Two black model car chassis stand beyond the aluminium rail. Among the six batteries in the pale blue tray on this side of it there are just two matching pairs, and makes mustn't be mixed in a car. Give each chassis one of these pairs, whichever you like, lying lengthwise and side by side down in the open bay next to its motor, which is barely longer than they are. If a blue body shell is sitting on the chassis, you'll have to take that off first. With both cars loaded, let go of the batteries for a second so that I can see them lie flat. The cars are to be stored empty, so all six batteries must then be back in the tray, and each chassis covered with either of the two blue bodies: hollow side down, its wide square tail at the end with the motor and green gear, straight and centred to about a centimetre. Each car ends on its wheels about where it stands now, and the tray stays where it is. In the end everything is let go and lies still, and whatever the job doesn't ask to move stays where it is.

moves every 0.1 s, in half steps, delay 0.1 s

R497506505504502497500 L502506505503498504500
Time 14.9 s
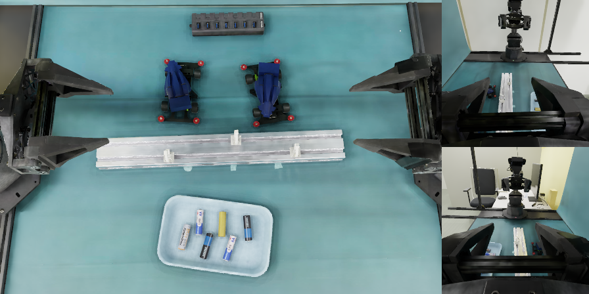C574 R552615297400498499499498600066 L469620298600506502502498400066

R497512510508504493500 L505508512508496506500
R493520519513506487500 L510518521515494514500
R490526524518508482500 L513524527520492519500
R486528533525510477500 L519526534528492525500
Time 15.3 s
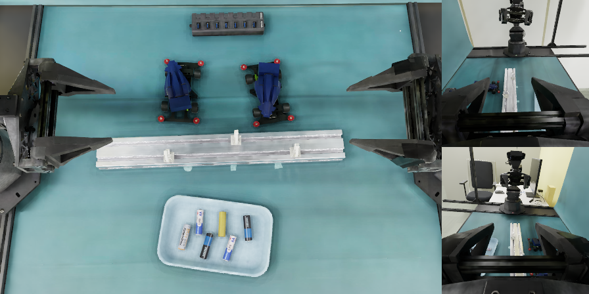C574 R551618298400504501500491600066 L470623299599512504504504400066

R484526537531510473500 L521524538534494530500
R482526540538508465500 L524528541539496538500
R481526542540506460500 L525530544541500543500
R481526542541500458500 L524528546542504546500
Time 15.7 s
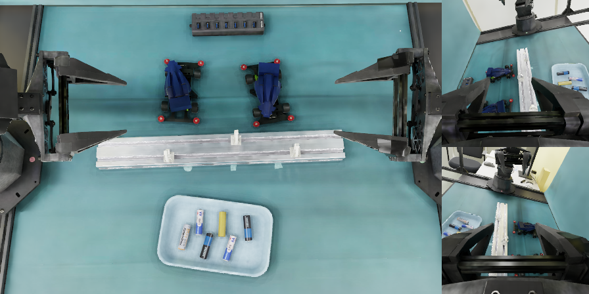C574 R549626304403523508501470595066 L472631305594531511502526403066

R482526540539496457500 L524526546538508548500
R482524540536492455500 L523526543534510548500
R482522540531492455500 L522526540529512548500
R481522538529488456500 L522522540529518548500
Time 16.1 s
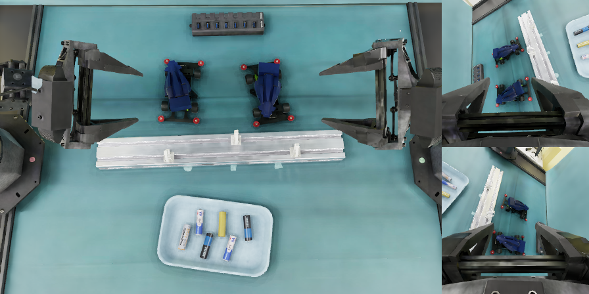C574 R546634311413548515484446583066 L475639312581557516484547413066

R482522536530484454500 L521522542528520547500
R481520538525480454500 L523520543523524547500
R483518538523478454500 L523520543520526548500
R483520538521476454500 L523520543516530548500
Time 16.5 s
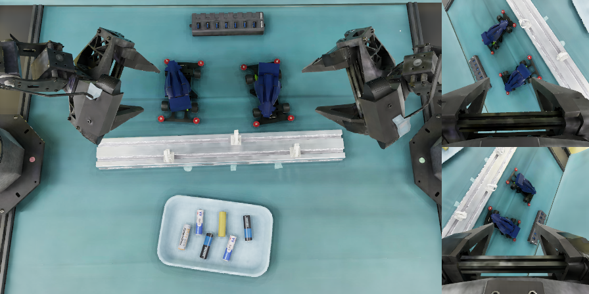C574 R544642317430570516457441568066 L478646318561577516454551427066

R483518538519474454500 L523520543514532547500
R480518539516470454500 L524518546510534547500
R481518542512468454500 L523520547505534547500
R482518545507466454500 L526520551502534546500
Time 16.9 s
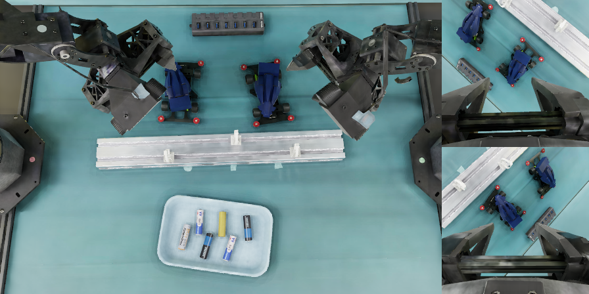C574 R542648324452587515428452550066 L481653325537592512425537446066

R482518545505466455500 L525520553498536544500
R478520547501464458500 L526520551495534540500
R478520549497464458500 L523520552494532535500
R478520547494466463500 L520522541491526527500
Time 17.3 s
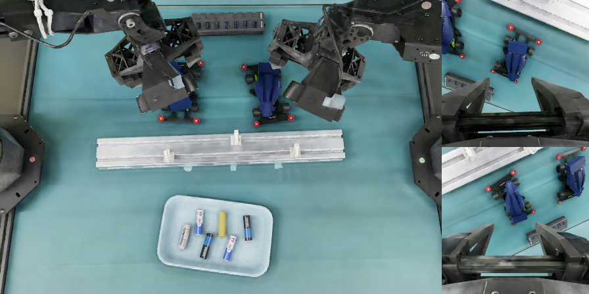C574 R539656332478597509407477528066 L485660333511599504407511466066

R479520546492470467500 L517522533493520519500
R484520537492474476500 L510516521496510509500
R488520528493480483500 L508512511
R492514516496490494500 L505496507
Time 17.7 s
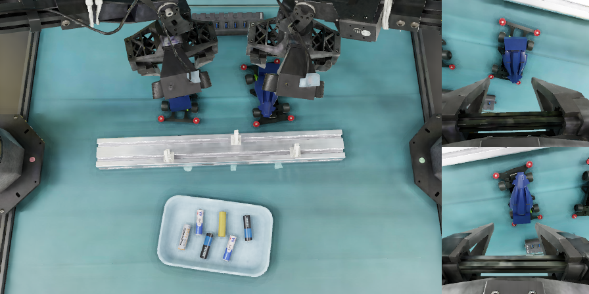C574 R536663338499600502400499510066 L487667337497600499403497477066

R491508509 L505488507
R493494505 L504482506
R496486504 L502482505
R498482504 L502480505
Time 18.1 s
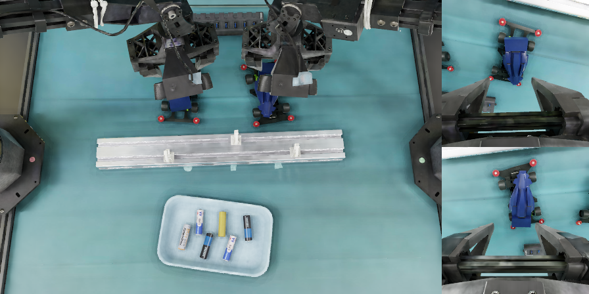C574 R536668340502600500400502507066 L487668338497600499403497477066

R499482502 L502480505
R499482502 L503482504
R499482502 L505482503
R499482502 L504484502
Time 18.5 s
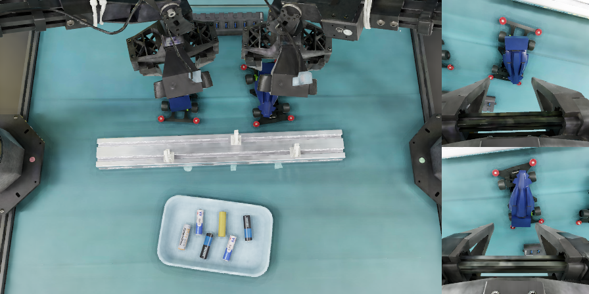C574 R536668340502600500400502507066 L487668338498600499403497477066

R497482501 L502490501
R497484501 L500494500
R497490501
R497494501
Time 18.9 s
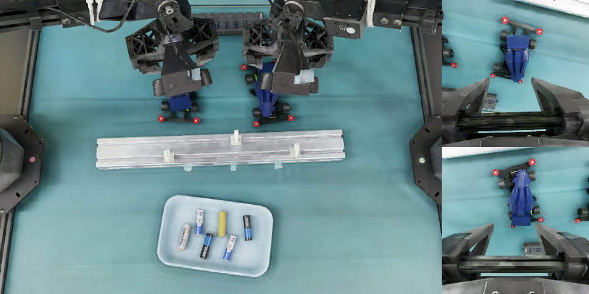C574 R536666340501600500400501507066 L488666338499600499403499477066

hold
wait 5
R500508504 L499508493
R498516508 L499516488
R494534517 L496536471500504500500
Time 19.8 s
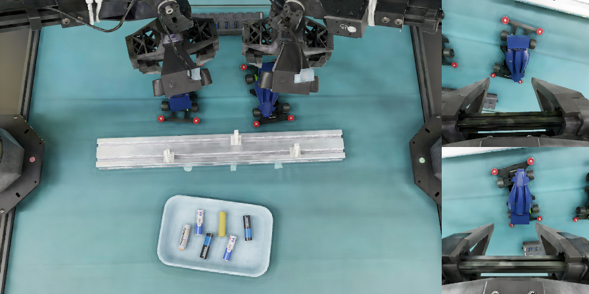C574 R535666341500600501400500507066 L488666338500600499403500477066

R492552525 L494554454
R492564529 L495560444
R490562533 L493560438499506502500
R494554521 L493552456
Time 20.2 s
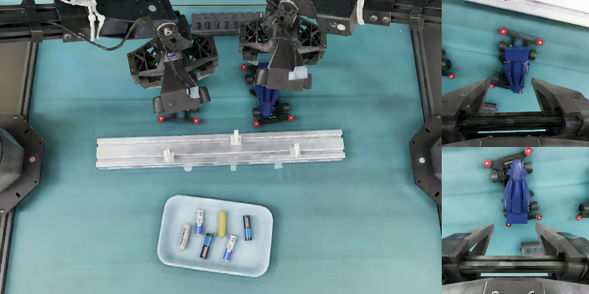C574 R534672345499600501400499507066 L488673333501600500402501478066

R495544513 L492546471
R499530502 L492532485
R501520498 L490528488499500506500
R501514498 L490524488498500508500
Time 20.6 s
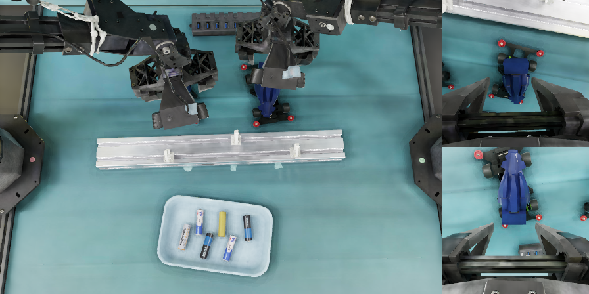C574 R533677348499600501400499507066 L488677329503600500402503480066

R504514497 L490524488498500508500
R504514497 L490522488499500506500
R502514496 L492522489499500506500
R504512497 L493518492499502506500
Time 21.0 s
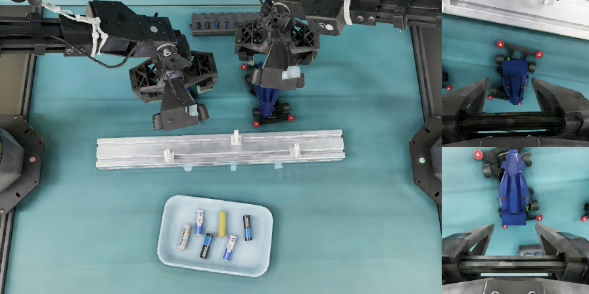C574 R533678348499600501400499507066 L487678329501600500402501479066

R504506497 L496512496
L496506498
hold
hold
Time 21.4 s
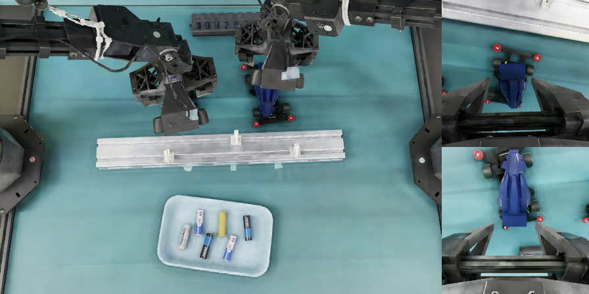C574 R533678348500600501400500507066 L487679328499600500402499480066

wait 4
R504512497 L500508500
R506522496499502497500 L498518499
R505528494 L498526499
R504528497 L498528499
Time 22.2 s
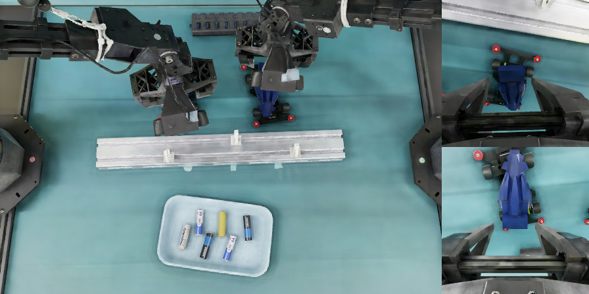C574 R533680347500600500400500507066 L487681328499600500402499480066

R503526499 L497524501
R503524499 L497522501
R501518498 L500516500
R501514498 L500512500
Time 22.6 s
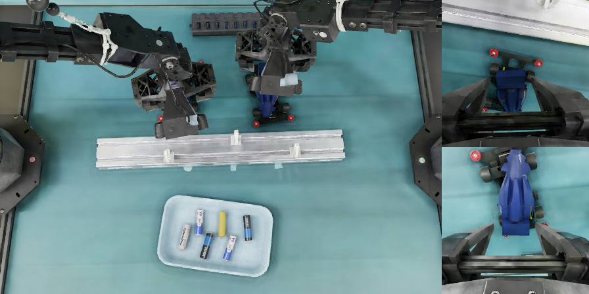C574 R533684347501600500400501507066 L486685328499600500402499480066

R498508499 L500506500
R497506501
hold
hold
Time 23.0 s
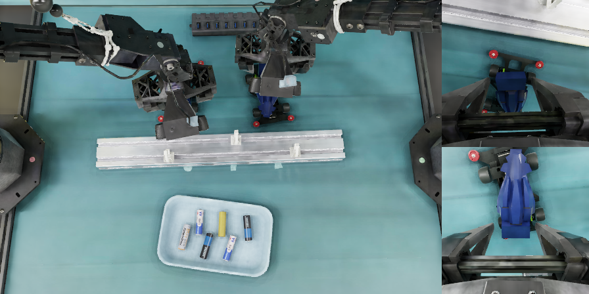C574 R533686347501600500400501507066 L486686328499600500402499480066

R496498500
R496498500
R495498502
R496496503
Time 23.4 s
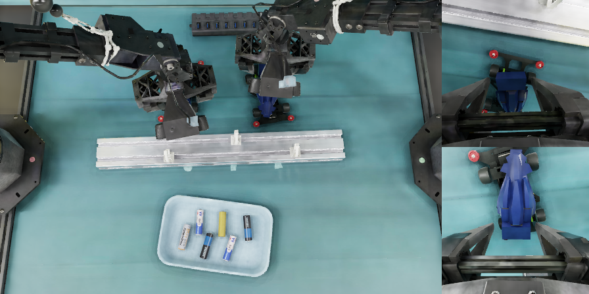C574 R533686347501600500400501508066 L486686328499600500402499480066

R496498500
R496496500
R500498500500500500462 L500500500498500499462
R500500500500500500462 L499500502498500499462
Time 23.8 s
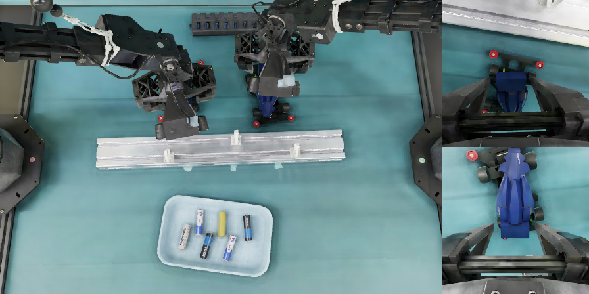C574 R533686347501600500400501508059 L486687328499600500402499480059

R499500497500498500475 L502498501500500500476
R500500500500500500481 L500500500500500500481
R500500500500500500481 L500500500500500500481
R500500500500500500481 L499500502500500500481
R495490502 L505488503
R491480504 L507480504
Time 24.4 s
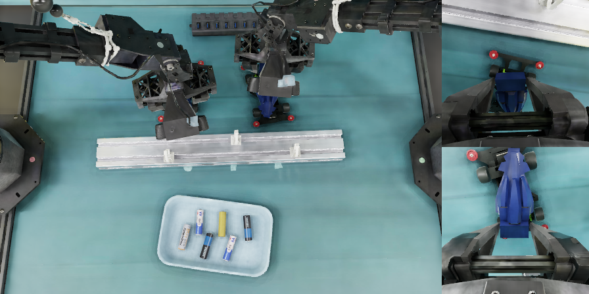C574 R533686347501600500400501508048 L486687328499600500402499480048

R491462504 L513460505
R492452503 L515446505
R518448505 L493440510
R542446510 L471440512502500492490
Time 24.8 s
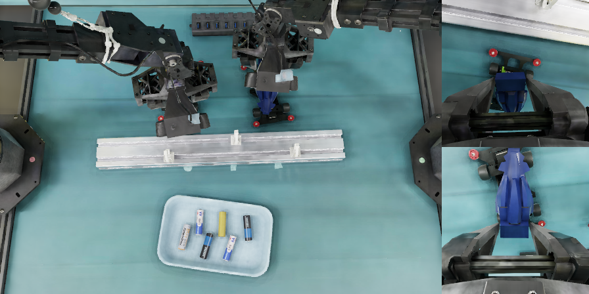C574 R532682348503600499400503508048 L486683328497600499402497480048

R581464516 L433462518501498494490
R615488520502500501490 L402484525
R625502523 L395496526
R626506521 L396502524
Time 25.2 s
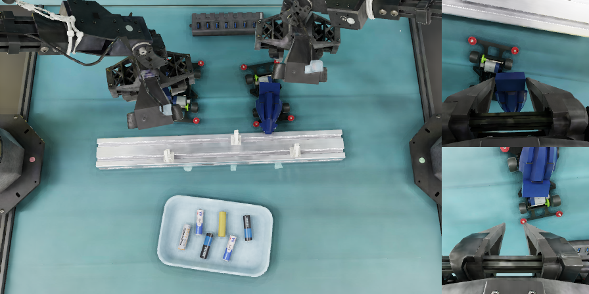C574 R545677350501600500400501507028 L474678330498600499402498480048

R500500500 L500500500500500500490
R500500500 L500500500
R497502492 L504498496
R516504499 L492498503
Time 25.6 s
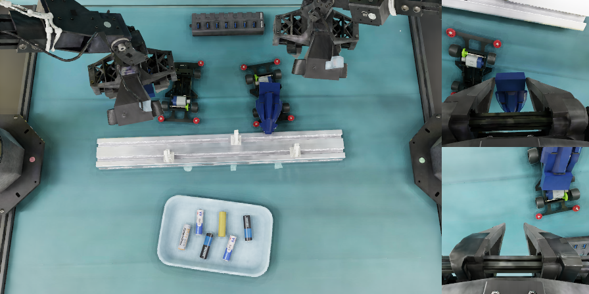C574 R551677351501600501400501507028 L468679331498600498402498480048

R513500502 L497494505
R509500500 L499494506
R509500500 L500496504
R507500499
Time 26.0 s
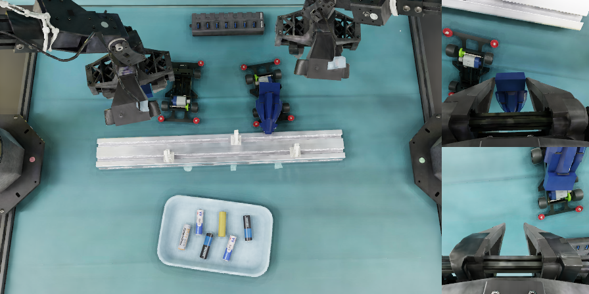C574 R552677352501600501400501507028 L467679331498600498402498480048

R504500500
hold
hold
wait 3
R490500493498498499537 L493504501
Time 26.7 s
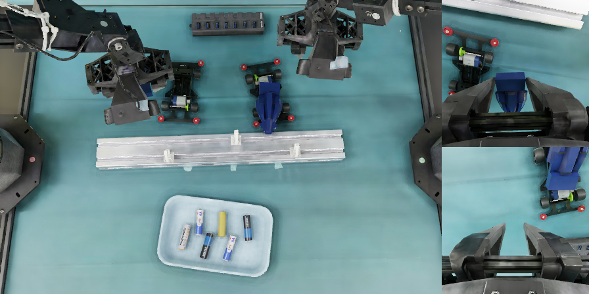C574 R553677352501600501400501507028 L467679331499600498402498480048

R480498486497498501537 L483508503
R460494473493500501525 L470522505501498498490
R437488460487498503506 L465532507
R416484444481498502500 L472532506
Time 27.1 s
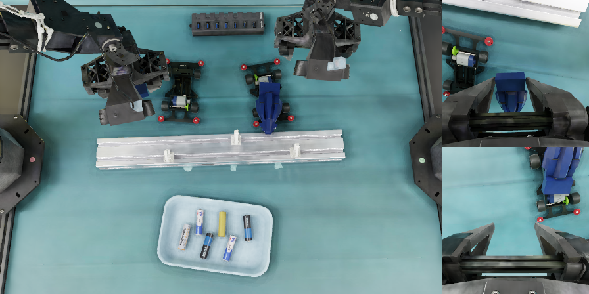C574 R550676349501600498400501507064 L464681332499600499402499480048

R406480437477500502500 L482528504
R416504444479500503500 L491518500
R433526455483500503500 L493514496
R459536475490502502500 L495510497
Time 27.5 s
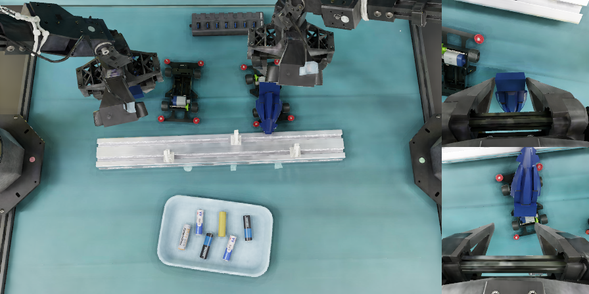C574 R537675340500599486400501506064 L461684333501600500402501480048

R475534487 L495510497
R484522496 L496508498
R487512498 L496506498
R491506496 L496508498
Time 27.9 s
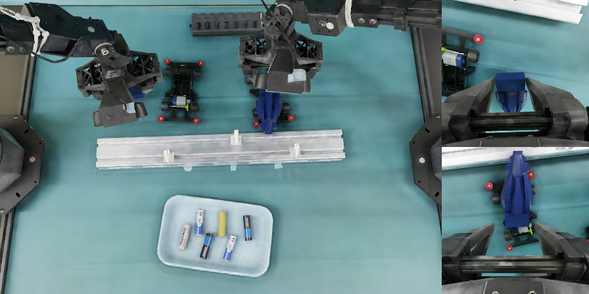C574 R534680338499599483400500507064 L461684333501600500402501480048

R493506496 L496506498
R491504496 L498504499
R491504496
R491502496
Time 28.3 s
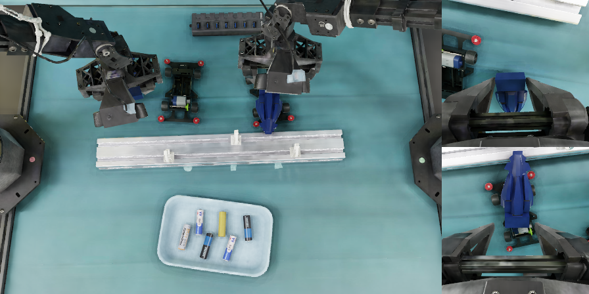C574 R534680338499599483400500507064 L461685333500600499402500480048

R493498501
R496500500
hold
hold
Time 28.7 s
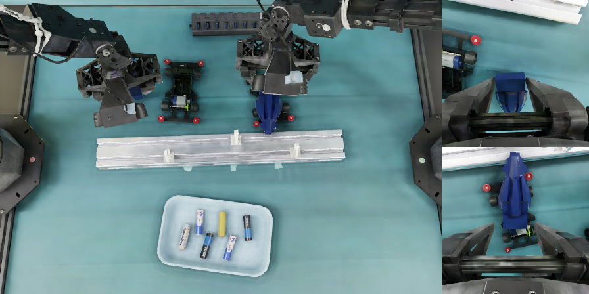C574 R533680337499599483400500507064 L461685333500600499402500480048

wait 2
R504510497 L498508499
R504520496 L500516500
R504528496 L500522500
R510532494 L501524498
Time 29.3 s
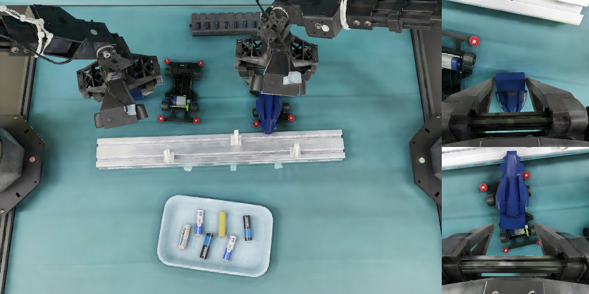C574 R532681338498599483400499507064 L461687333500600499402499480048

R511532492 L500522500
R512528495 L500520500
R513524493 L499516497
R513520493 L498510499
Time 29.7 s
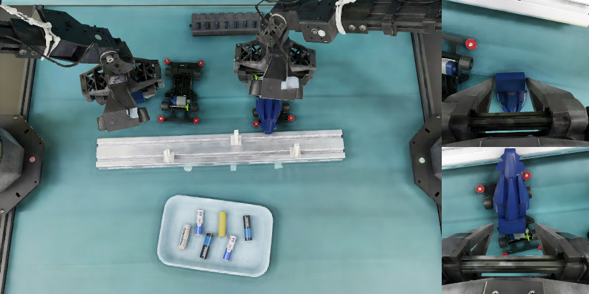C574 R532685337497599484400499508064 L461691333500600499402499480048

R509514496 L500504500
R506512496
R509510496
R506506496
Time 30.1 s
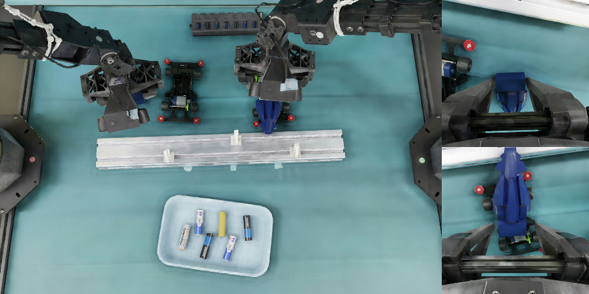C574 R532687337498599483400499508064 L461692332500600499402499479048

R506504496
R506504496
R506504496
R506504496
R506504496
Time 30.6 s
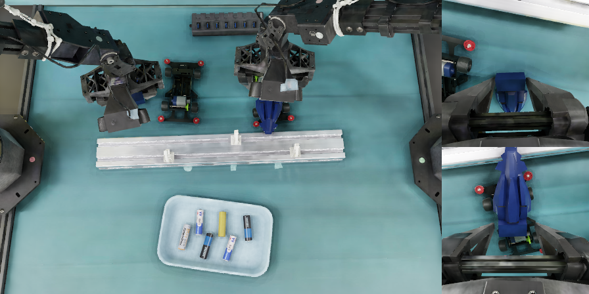C574 R532687337498599483400499508064 L461692332500600499402499479048

R505504498
R504502500499500497463 L500500500503500499514
R501500498500500500463 L500500500503500499511
R501500498500500500476 L501500498500500500508
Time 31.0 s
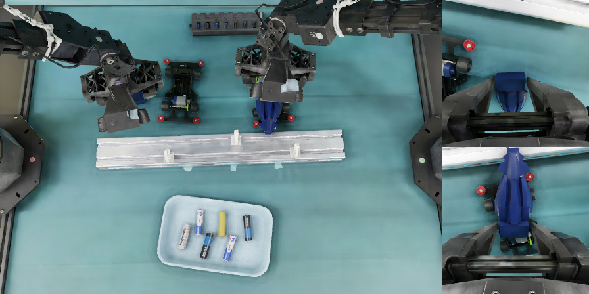C574 R533687337499599483400500507050 L461692333500600499402500480054

R500500500500500500481
R502500501500500500481
R500500500500500500481
R495490502 L507488504501500498508
R491480504 L511478505500500500508
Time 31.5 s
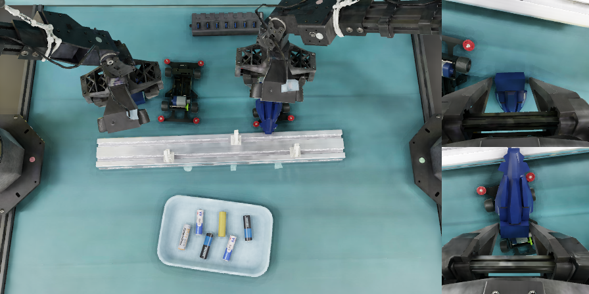C574 R533687337499598483400500507048 L460692332500600499402499479059

R489462504 L513460506501500498505
R485446508 L514446507
R487420509504502504490 L513426505502502496500
R488396510508502506490 L515410501502506496500
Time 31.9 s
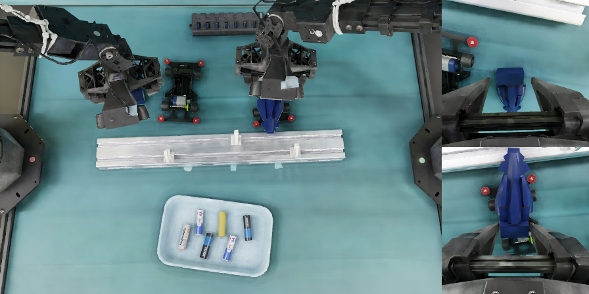C574 R533684336502598481400503506048 L461687333498600499402498479065

R513384522513500505490 L526396475502510496500
R536380531516500504490 L537390449502512496500
R577438552518502505490 L559416409502518496500
R608496570521504504490 L571446381502520496500
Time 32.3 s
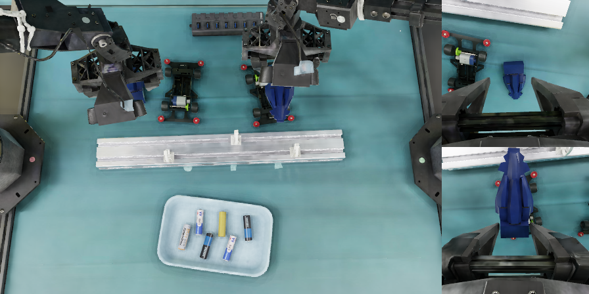C574 R537668339502599487400503505048 L464671327498600499401498484065

R621546575520506501490 L580470363502522496500
R612558567517504502490 L582478360502522496500
R579564547513502502490 L581486362501522498469
R555566532511502501490 L582488360501522498469
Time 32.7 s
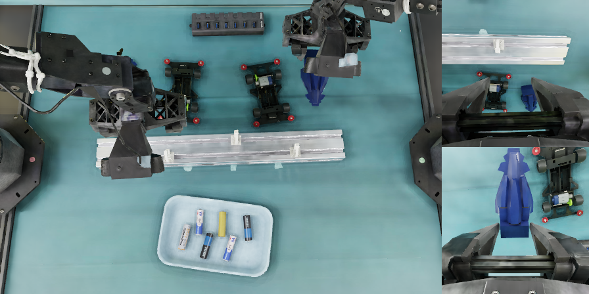C574 R556675349501600497400501506048 L477666304499600500400499495059

R529552519506502501490 L581492362501520498481
R517544511 L582494360500520496500
R507528508 L575500370500518496500
R505516507 L569506380499514497500
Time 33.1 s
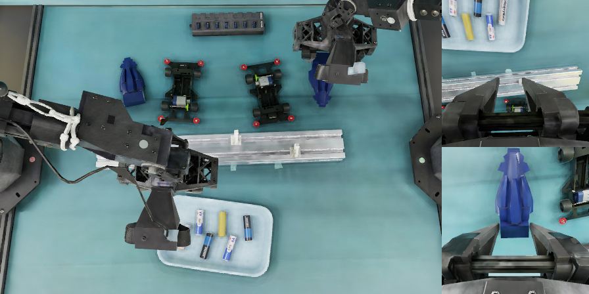C574 R561683352500600501400500506048 L489667280498600500400498507035

R506508505 L555520409499510497500
R506506505 L543530432500508496500
R506504505 L530530459500504496500
R504504504 L521524477
